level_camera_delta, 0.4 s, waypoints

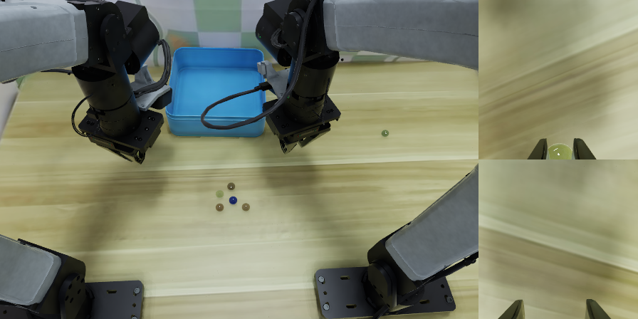R 103 473 329, 1 100 -1, 92 0 39, 30. L -158 466 297, -1 100 -1, 94 0 -34, 13. Camera 548, 2 85 53, 100 -2 0

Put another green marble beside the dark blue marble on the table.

R654495555500513500501 L645498434500510500496
